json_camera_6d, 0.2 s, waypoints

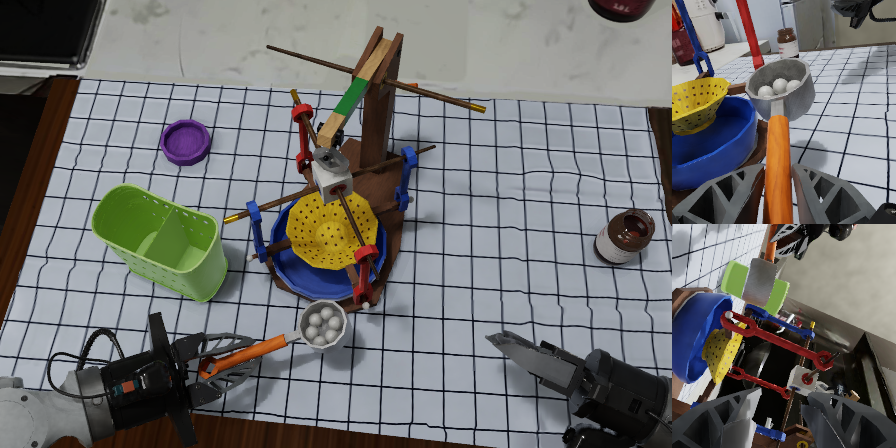R 178 122 650, -90 -38 20, -18 -10 -98, 30. L -104 153 719, 88 -21 44, 33 92 -22, 15. Camera 806, 0 -42 -91
{"right": {"position": [0.178, 0.122, 0.650], "rotation": [-0.395, 0.919, -0.023, -0.175, -0.100, -0.979], "gripper": 0.030}, "left": {"position": [-0.104, 0.153, 0.719], "rotation": [0.356, -0.333, -0.873, 0.327, 0.920, -0.218], "gripper": 0.015}}

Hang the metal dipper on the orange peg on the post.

{"right": {"position": [0.178, 0.122, 0.650], "rotation": [-0.396, 0.918, -0.022, -0.169, -0.097, -0.981], "gripper": 0.030}, "left": {"position": [-0.109, 0.151, 0.714], "rotation": [0.279, -0.396, -0.875, 0.412, 0.872, -0.263], "gripper": 0.000}}
